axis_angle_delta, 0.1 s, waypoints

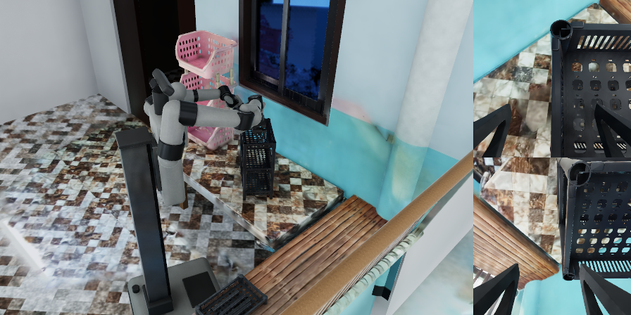R 474 130 422, 14 -5 -99, 34 94 0, 57. L 559 390 353, 62 -21 -76, -31 -95 1, 81. Camera -291 -1429 1482, 31 76 -56, 93 -38 0

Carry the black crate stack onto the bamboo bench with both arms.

right position: 0.9 2.4 -6.2; rotation: 0.43 0.87 0.24 1.0; gripper: 5.8
left rotation: -0.06 -0.67 -0.74 0.5; gripper: 8.2
